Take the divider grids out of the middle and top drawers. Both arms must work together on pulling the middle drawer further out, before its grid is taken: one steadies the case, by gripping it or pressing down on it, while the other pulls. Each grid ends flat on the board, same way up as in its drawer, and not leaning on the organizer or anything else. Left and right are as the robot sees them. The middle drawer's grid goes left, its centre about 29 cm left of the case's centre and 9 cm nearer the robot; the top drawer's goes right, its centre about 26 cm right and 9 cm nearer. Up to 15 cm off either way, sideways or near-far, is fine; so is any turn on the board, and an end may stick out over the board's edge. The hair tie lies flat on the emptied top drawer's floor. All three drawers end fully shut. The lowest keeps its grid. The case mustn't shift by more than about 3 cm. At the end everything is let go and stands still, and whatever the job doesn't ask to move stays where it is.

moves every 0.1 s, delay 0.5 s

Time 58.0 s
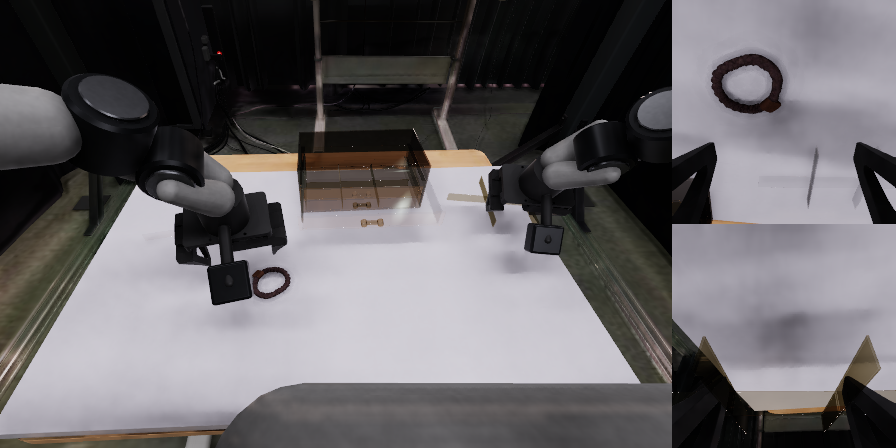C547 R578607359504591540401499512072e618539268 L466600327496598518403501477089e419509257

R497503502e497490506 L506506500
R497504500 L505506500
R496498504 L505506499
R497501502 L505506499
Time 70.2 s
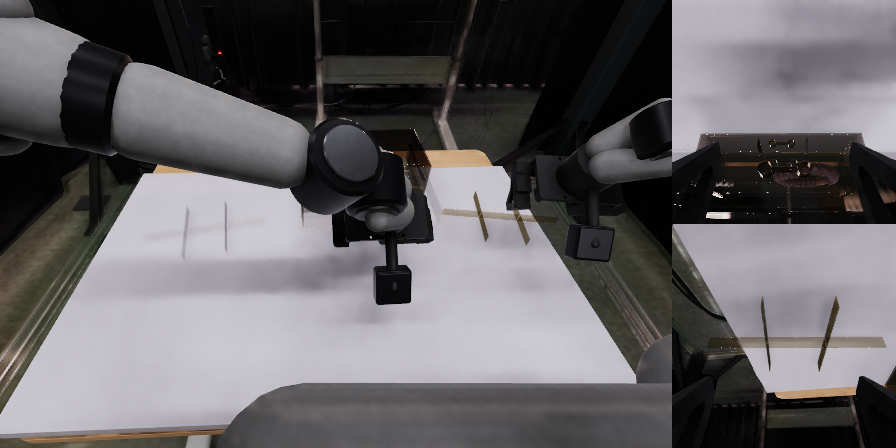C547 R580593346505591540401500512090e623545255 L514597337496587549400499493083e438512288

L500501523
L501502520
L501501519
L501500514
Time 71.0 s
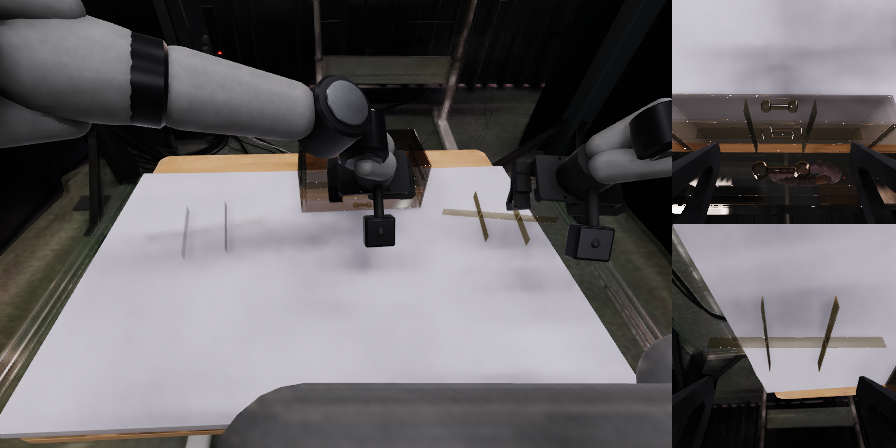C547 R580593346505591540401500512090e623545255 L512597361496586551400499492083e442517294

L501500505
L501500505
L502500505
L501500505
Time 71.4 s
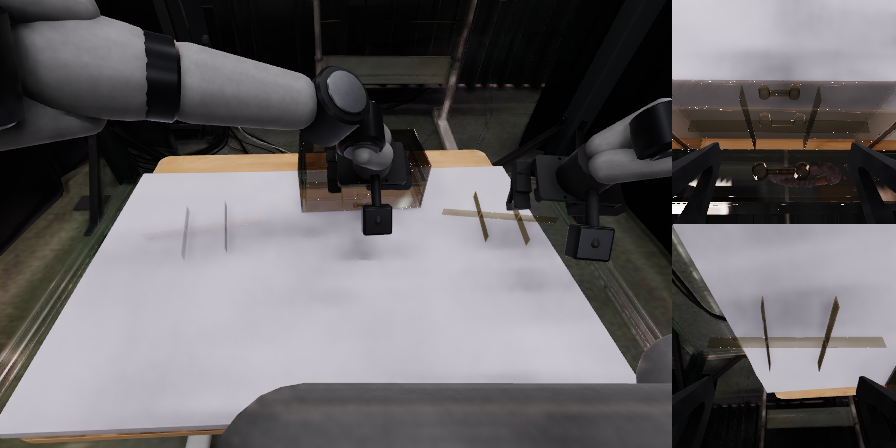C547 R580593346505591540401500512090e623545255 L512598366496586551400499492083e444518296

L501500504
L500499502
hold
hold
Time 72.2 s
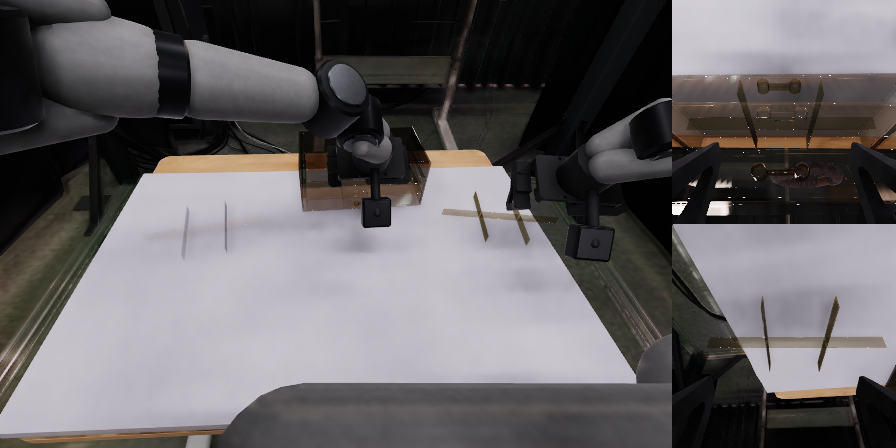C547 R580593346505591540401500512090e623545255 L512598369496586550400500492083e445519297

L495491473
L493489481
L494492484
L495495485
L494492483
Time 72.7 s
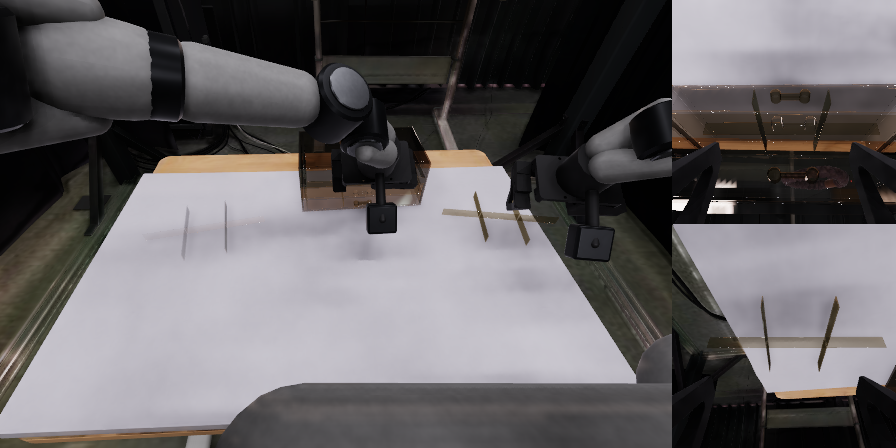C547 R580593346505591540401500512090e623545255 L515597363499587549400501495083e444518296

L494488480
L495492487
L495498495
L494502498
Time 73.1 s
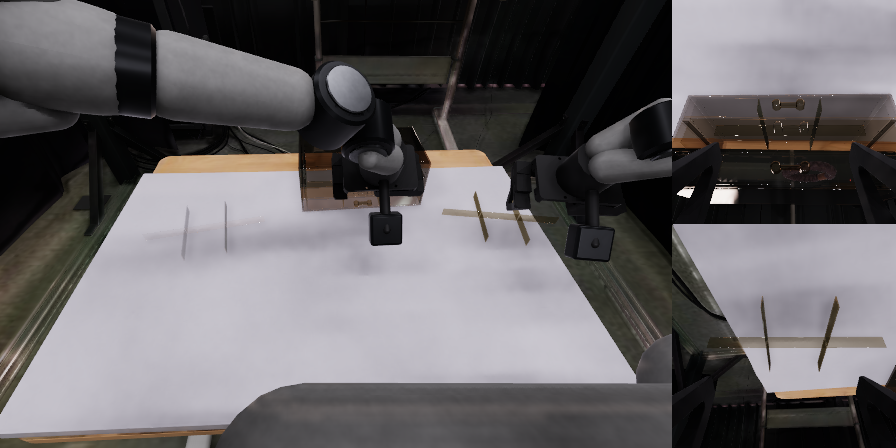C547 R580593346505591540401500512090e623545255 L515593356499587550400501495083e441514292

L494502498
L494502498
L495503498
L497502499
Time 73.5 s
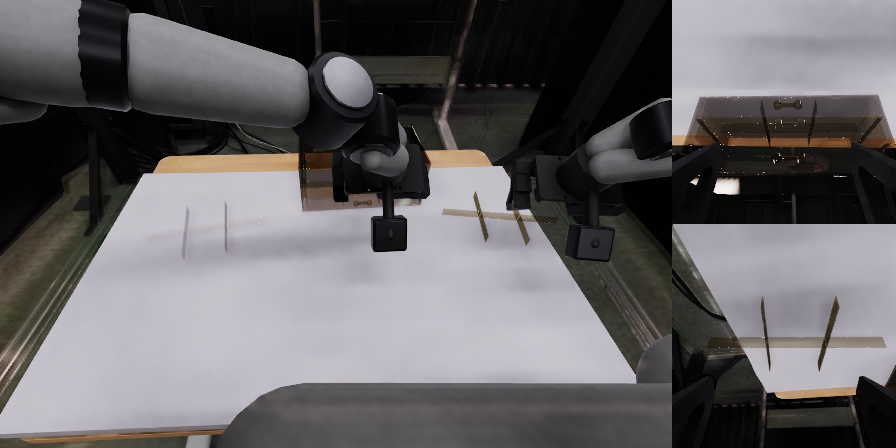C547 R580593346505591540401500512090e623545255 L515589351499587550400501495083e439511289

hold
hold
hold
hold
hold
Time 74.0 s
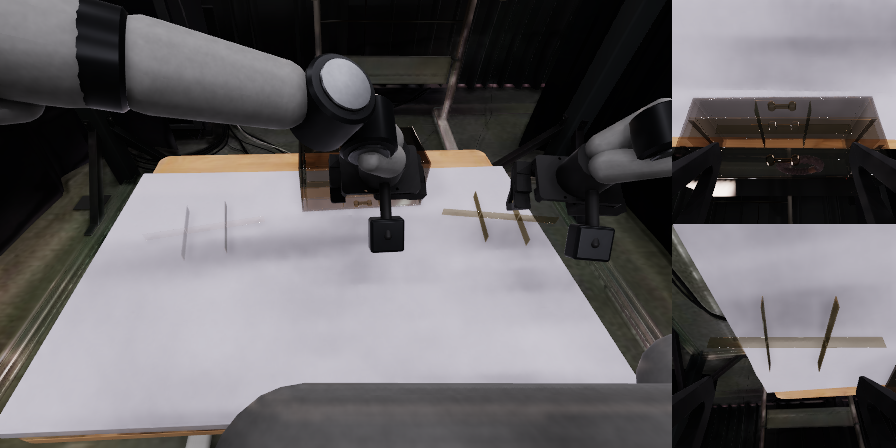C547 R580593346505591540401500512090e623545255 L514590351497587550400500494083e439511289

hold
hold
hold
hold
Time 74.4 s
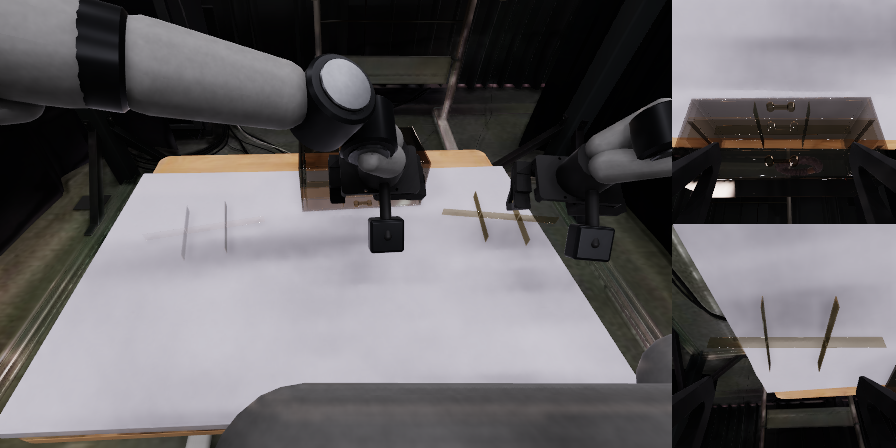C547 R580593346505591540401500512090e623545255 L513590351497587549400500493083e439511289

hold
hold
hold
hold
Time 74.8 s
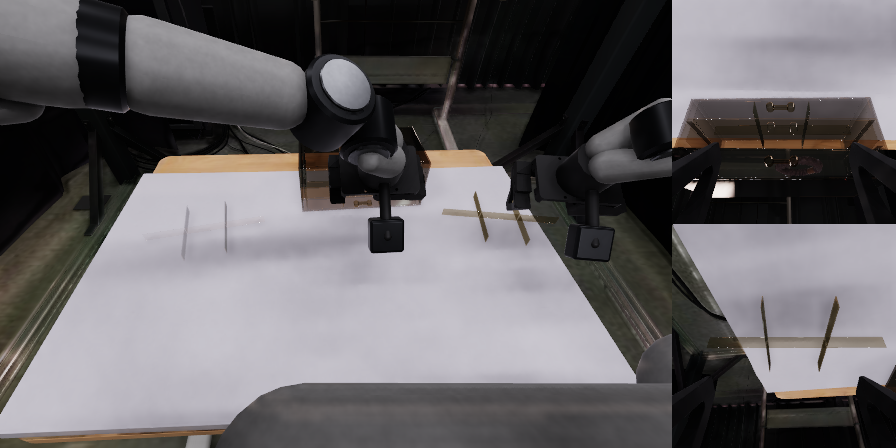C547 R580593346505591540401500512090e623545255 L513590351497587549400500493083e439511289

done
